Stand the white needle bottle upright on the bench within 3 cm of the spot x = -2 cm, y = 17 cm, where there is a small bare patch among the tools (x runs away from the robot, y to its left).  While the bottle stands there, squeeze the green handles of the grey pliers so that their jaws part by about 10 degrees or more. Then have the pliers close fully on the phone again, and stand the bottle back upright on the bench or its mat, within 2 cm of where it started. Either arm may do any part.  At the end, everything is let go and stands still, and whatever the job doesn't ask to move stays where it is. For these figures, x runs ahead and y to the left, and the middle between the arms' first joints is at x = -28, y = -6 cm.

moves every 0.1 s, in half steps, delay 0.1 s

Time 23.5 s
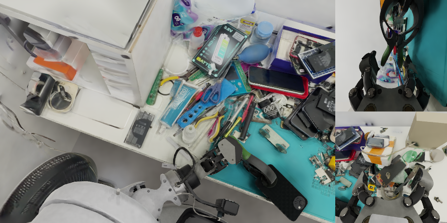C571 R643643285523561576595501470121e600633170 L543666284585501553498600502072e436611225

hold
hold
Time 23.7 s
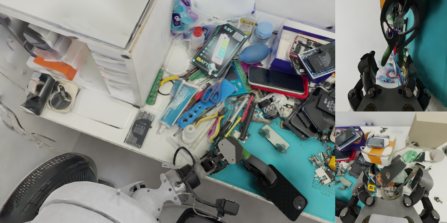C571 R643643285523561576595501470121e600633170 L543665284585501553498600502076e436611225

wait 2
L474500483
L450500469497500499500
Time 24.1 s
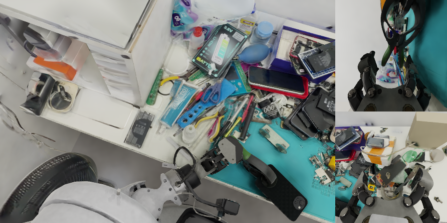C571 R643643285523561576595501470121e600633170 L542665284585501553498600502076e435610225

L443504465
L452500479484496494490
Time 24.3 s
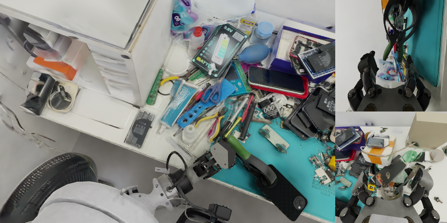C571 R643643285523561576595501470121e600633170 L536665280585501553498600501076e432607224

L457496489472490489490
L464494490467490487493
